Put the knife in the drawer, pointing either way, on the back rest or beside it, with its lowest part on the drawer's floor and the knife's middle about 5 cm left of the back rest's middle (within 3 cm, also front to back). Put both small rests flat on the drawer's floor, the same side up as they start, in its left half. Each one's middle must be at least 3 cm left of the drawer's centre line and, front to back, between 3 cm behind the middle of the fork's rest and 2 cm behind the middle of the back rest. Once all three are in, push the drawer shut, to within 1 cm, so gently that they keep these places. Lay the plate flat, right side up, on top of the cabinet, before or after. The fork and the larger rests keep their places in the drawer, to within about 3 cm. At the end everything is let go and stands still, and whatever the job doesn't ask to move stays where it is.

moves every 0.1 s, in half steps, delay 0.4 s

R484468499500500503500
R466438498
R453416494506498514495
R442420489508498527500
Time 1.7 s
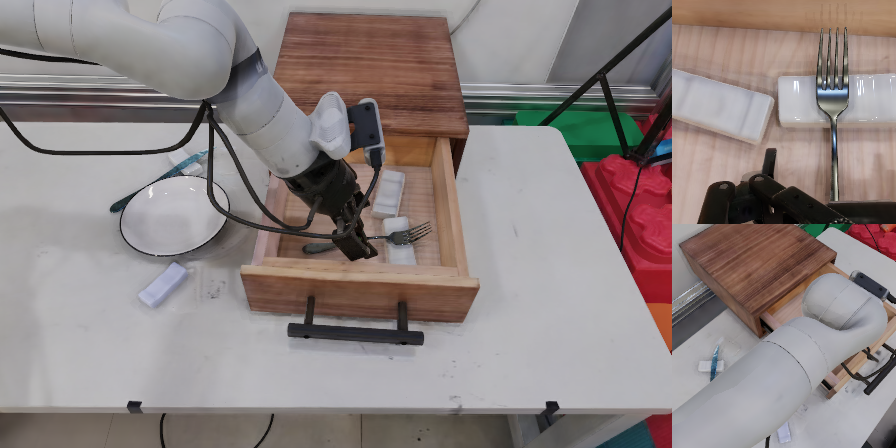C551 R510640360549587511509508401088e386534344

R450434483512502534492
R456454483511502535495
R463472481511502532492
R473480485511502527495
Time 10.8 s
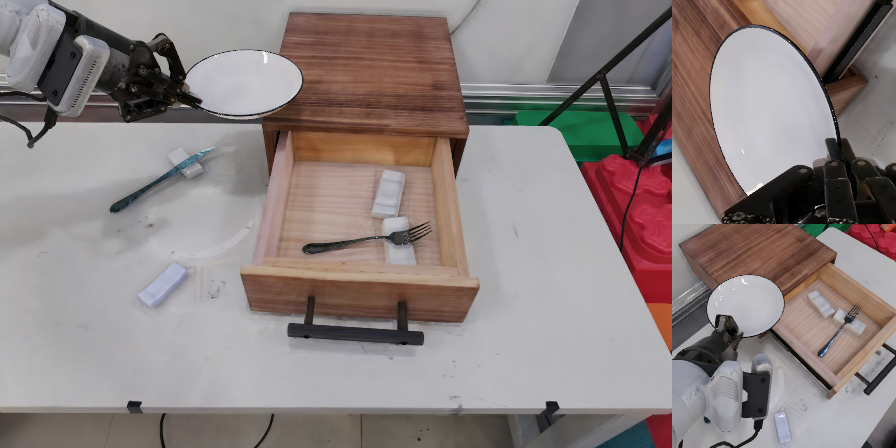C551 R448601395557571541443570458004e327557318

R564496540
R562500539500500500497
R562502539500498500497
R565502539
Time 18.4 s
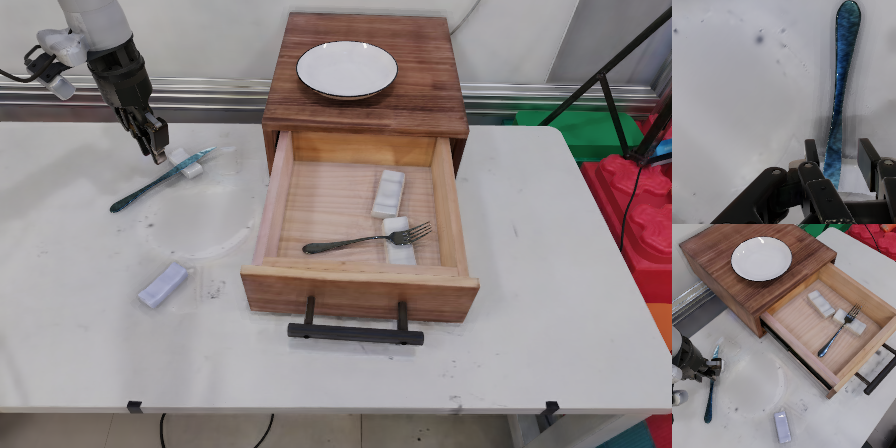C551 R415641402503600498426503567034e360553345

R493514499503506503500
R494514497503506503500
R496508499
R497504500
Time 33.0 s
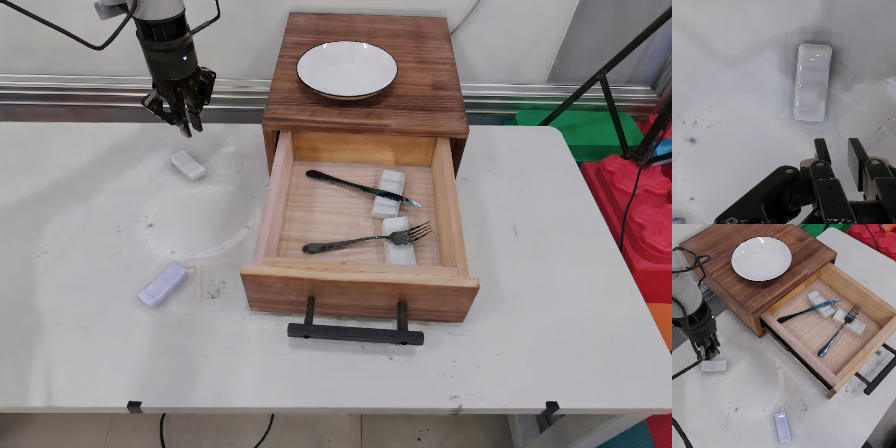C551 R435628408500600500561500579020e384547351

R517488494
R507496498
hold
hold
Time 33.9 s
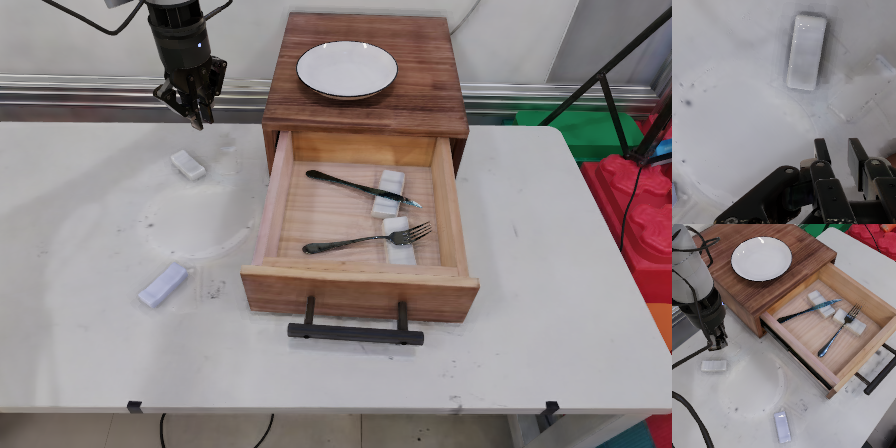C551 R438627408500600500559500580023e387545351

R458558513500512500512
R465560511500510500513
R471564508500508500508e473524502
R483558503500506500505
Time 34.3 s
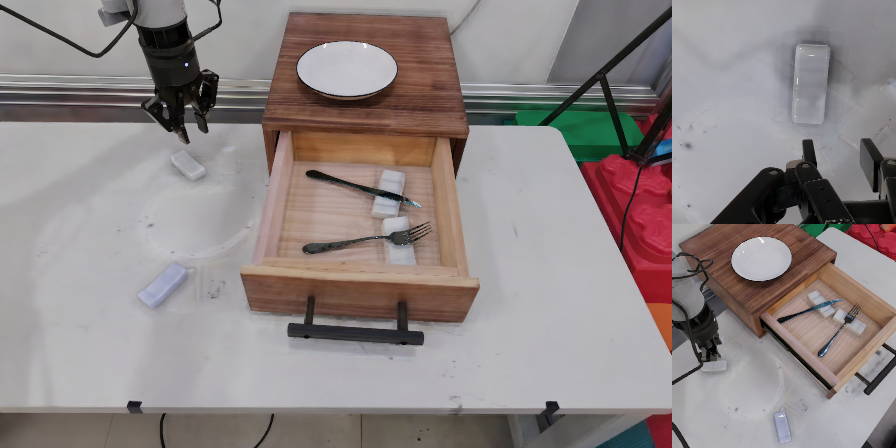C551 R430637410500600500567500574043e380550352

R493550499
R500540500
R499534499
R499520499499498499463
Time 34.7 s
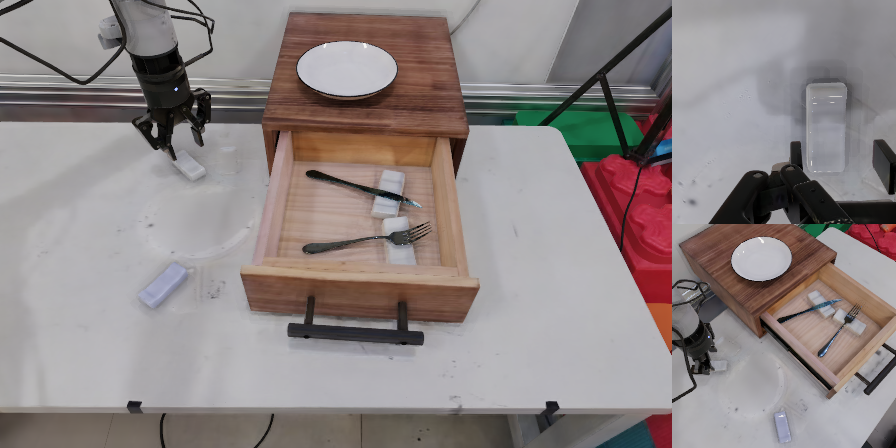C551 R425650412500600501571499570056e375556352

R499508499499500499463
R500502500500500500475
R500500500500500500489
R500500500500500500489
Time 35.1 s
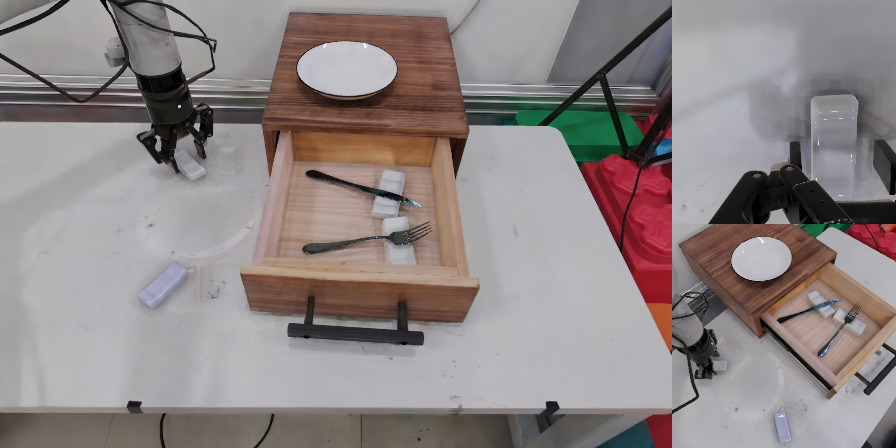C551 R425655412500600500571500570045e373558353

R500500500500500500489
R504472498
R508444497
R527412495500496500490
R539396490501490499490
R557396483503484500490
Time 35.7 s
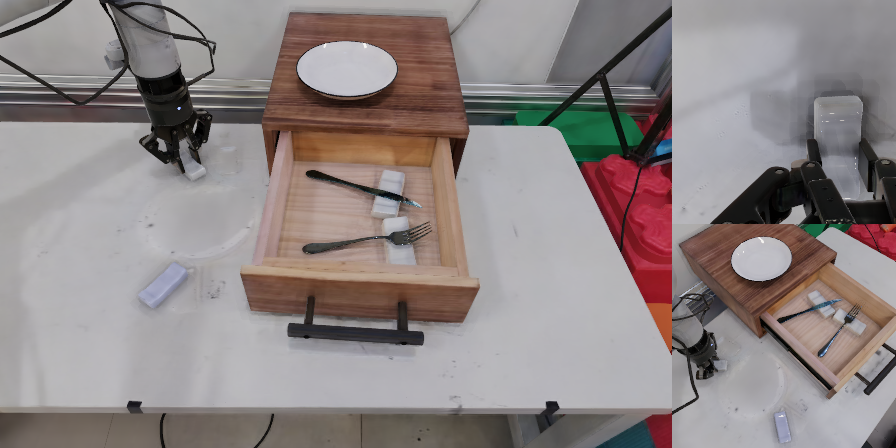C551 R424655412500600499571500570031e374557352

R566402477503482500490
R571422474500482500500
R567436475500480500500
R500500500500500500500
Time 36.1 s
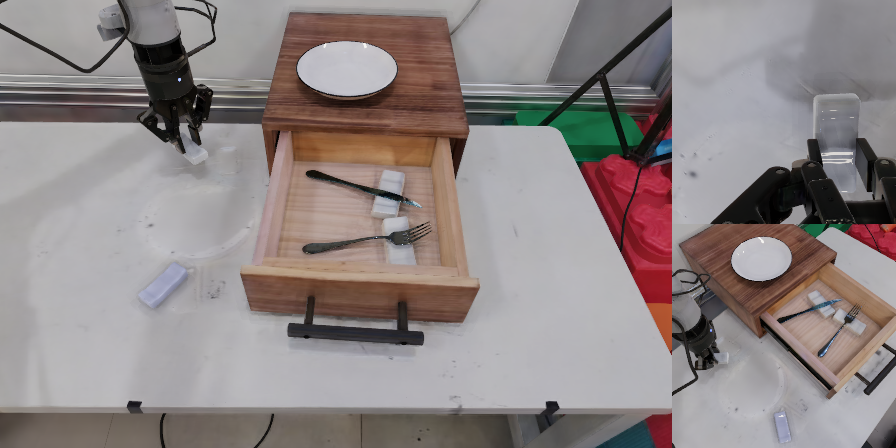C551 R431636409501600500565500576022e380549351

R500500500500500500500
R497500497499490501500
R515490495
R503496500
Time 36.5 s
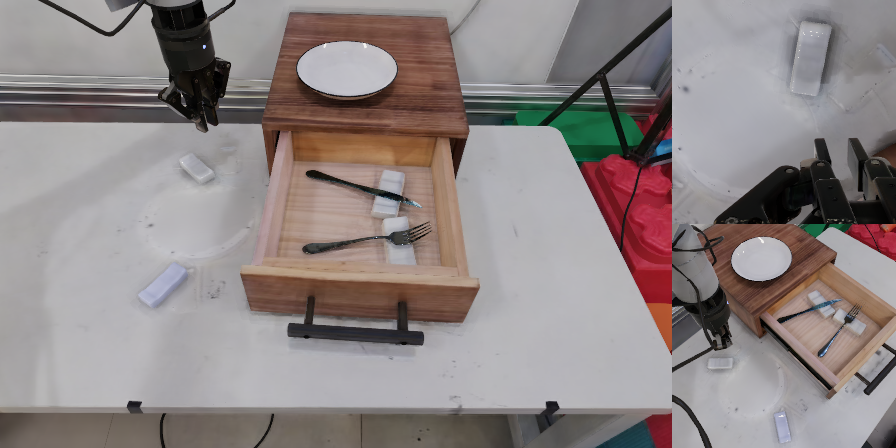C551 R442625406501600500560499580020e388543350

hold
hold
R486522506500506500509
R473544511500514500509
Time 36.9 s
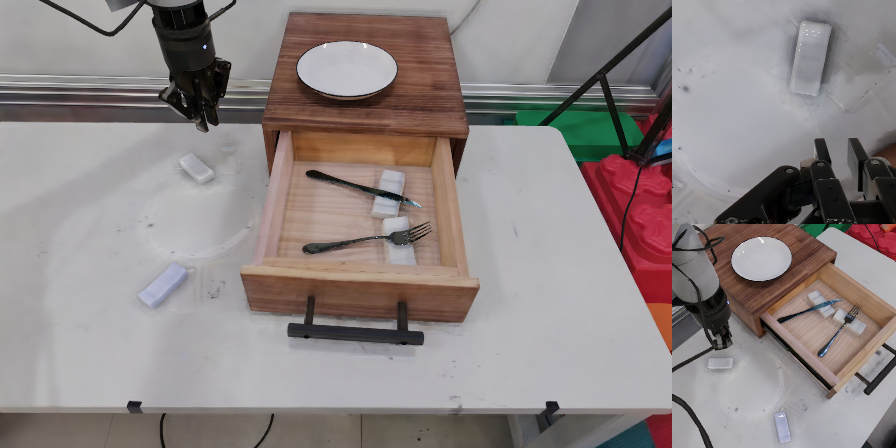C551 R441625405501600500556500583020e388543350

R461560513500516500518
R461562513500514500513
R461560513500514500519
R464560513500516500512
R476538508500508500507
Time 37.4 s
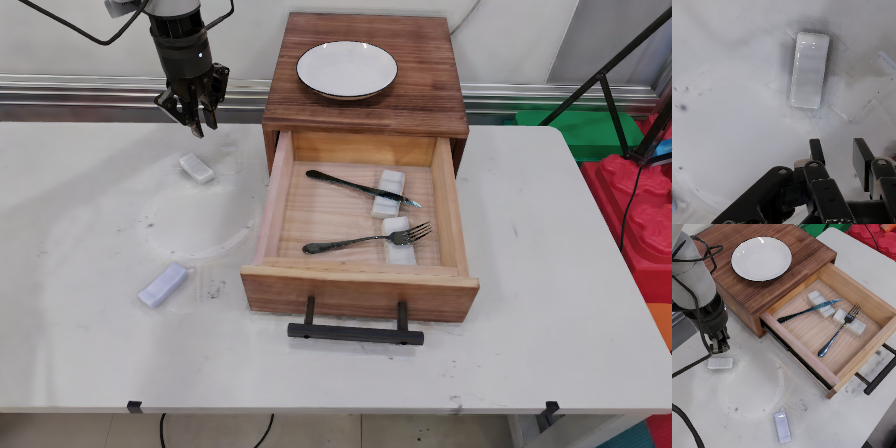C551 R437632407500600500563500578032e384546350

R483536503499504501506
R489538503500504500506
R489542503500504500500
R492536500
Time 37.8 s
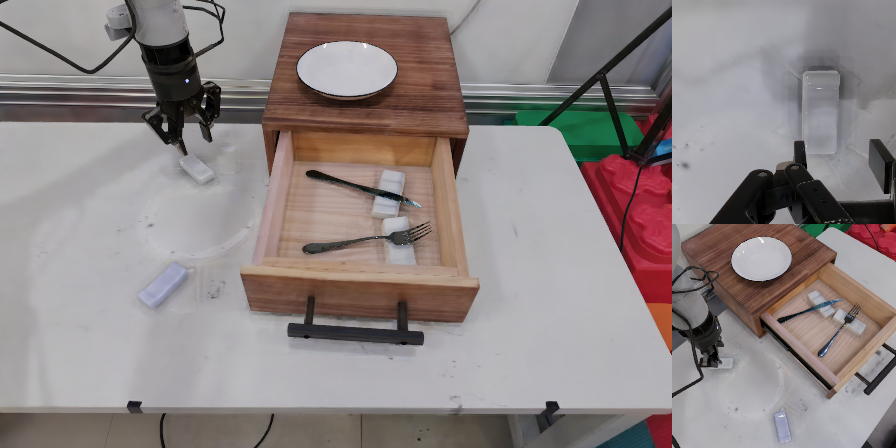C551 R430643410500600500570500572050e378552352

R497528500
R499522499
R499518499
R499514499
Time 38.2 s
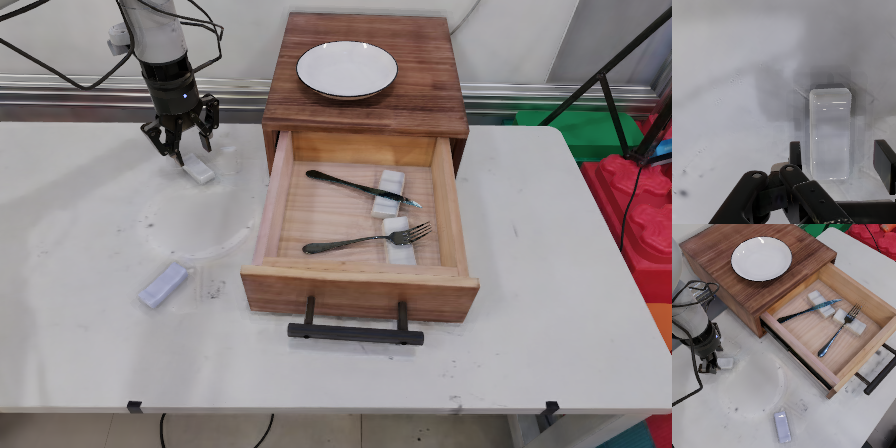C551 R429649410500600501572499570056e376555352

R497512500
R499512501
R500514500
R499514499
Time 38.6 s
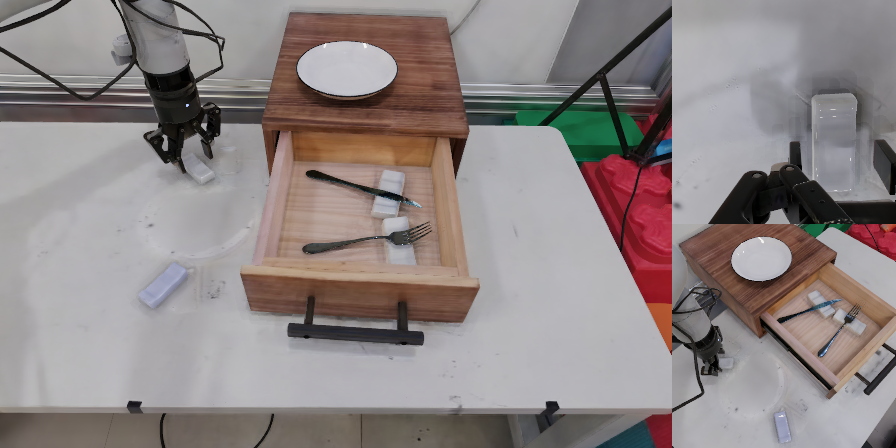C551 R429653410500600501572499570056e375557353

R499510499499500499460
R497504500500500500460
R499502501500500500460
R500500500500500500470
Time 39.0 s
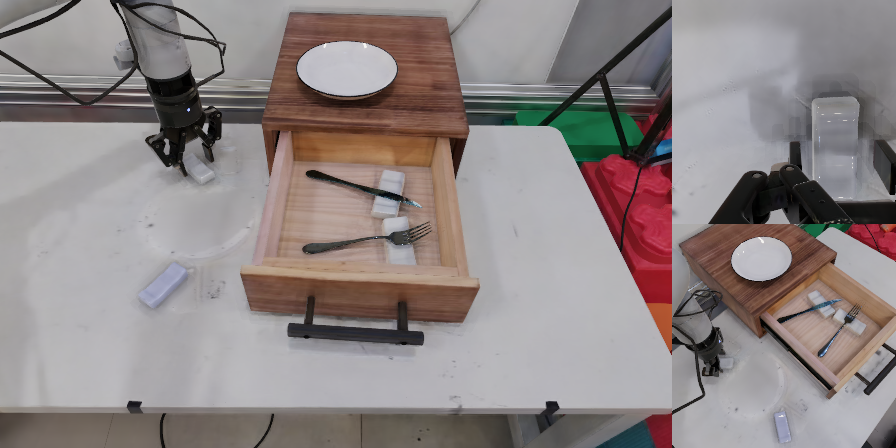C551 R429655410500600501572499570056e375557353

R500500500500500500470
R500500500500500500470
hold
hold
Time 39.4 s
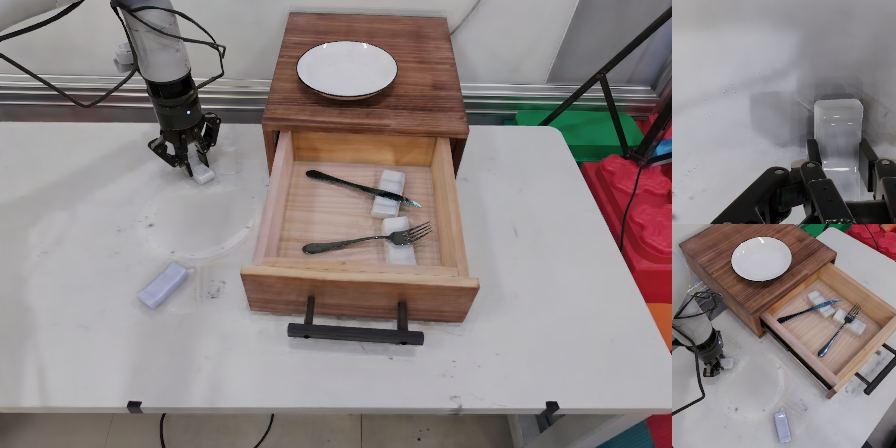C551 R429656410500600500572500570031e375558353

hold
hold
R500492500
R500484500
R501486501
R501492501
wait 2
R507472496
R512446493
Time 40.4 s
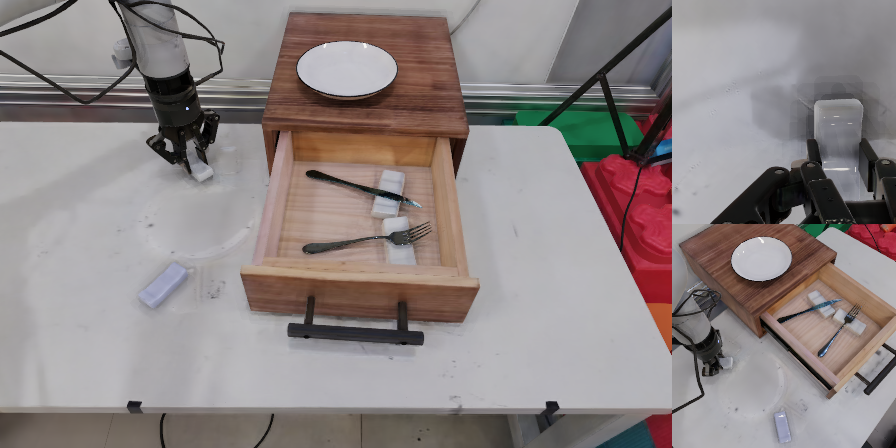C551 R428654410500600500572500570031e375557353

R532416486500492500490
R546402480500486500490
R563402474501484499490
R570408469503480500490
R570424469501478501490
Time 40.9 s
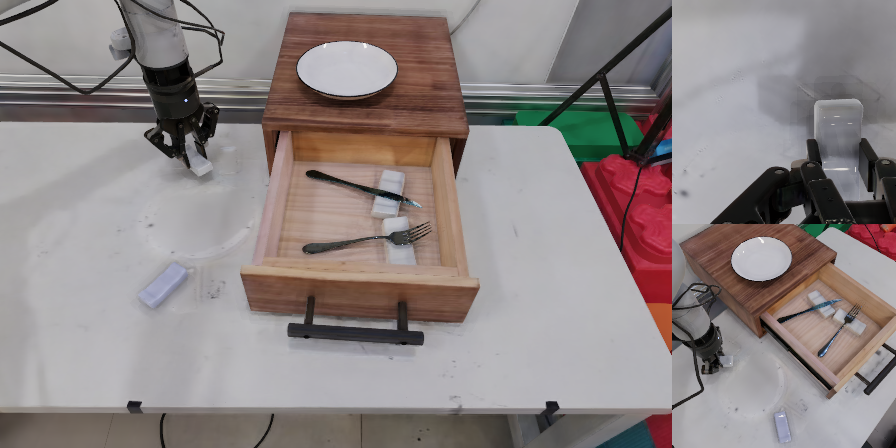C551 R430645408500600499570501572031e378552352

R568434471500478500490
R563450474500480500490
R559460475501482501490
R560468477501482501490e549464483
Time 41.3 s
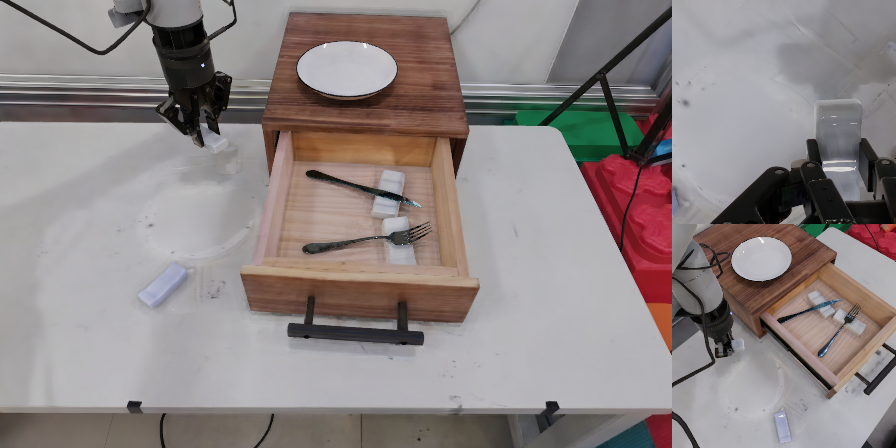C551 R443628402500600500558500582031e387543349

R561472475500482500490e550466481
R563478477501480499490
R564484478503480500490
R566492479501482501490
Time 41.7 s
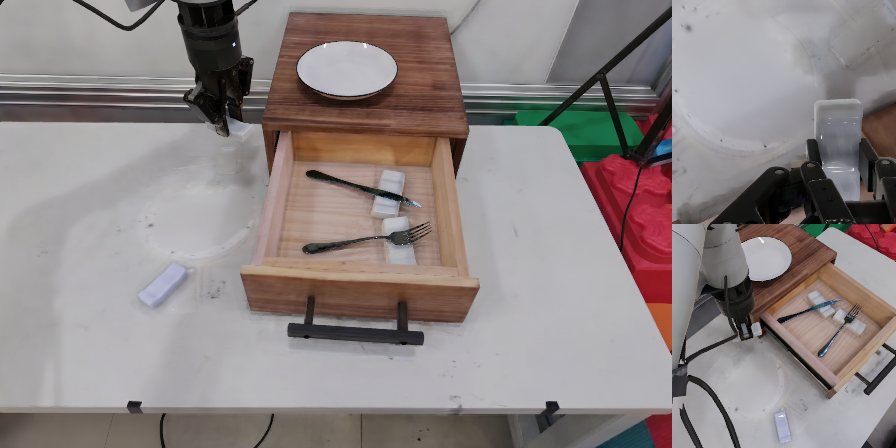C551 R455619397500600499545501589031e397537347

R569498479500482500490
R567508478500482500490
R567514478499484501490
R563524480499484501490
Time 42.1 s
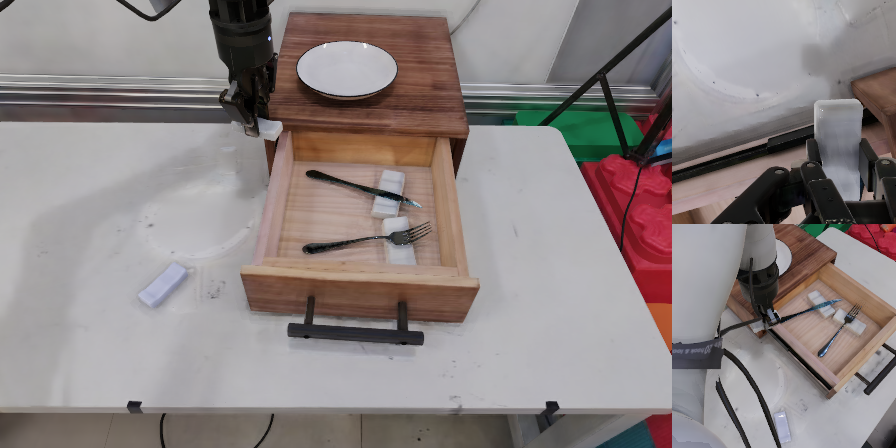C551 R468616392500600500531500595031e407533345

R559536481500484500490
R548548481500488500490
R539556485500490500490
R526564486499492501490
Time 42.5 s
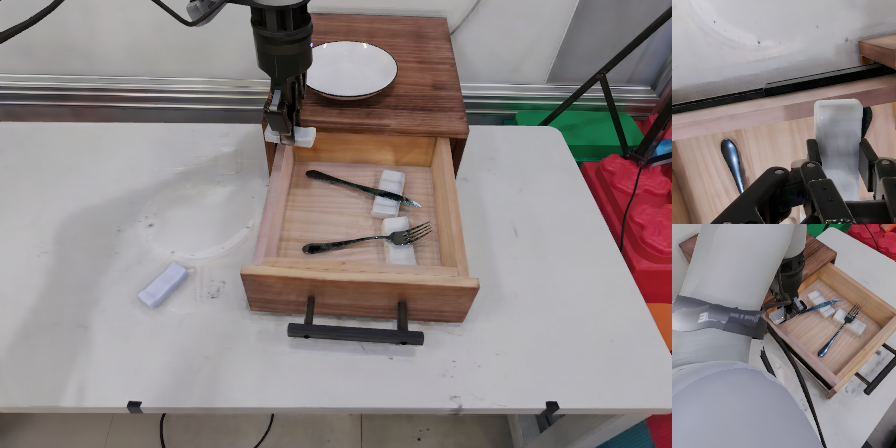C551 R483619388501600500516500599031e417533344

R518568490499494501490
R508542494
R501536496
R499538499500498500490
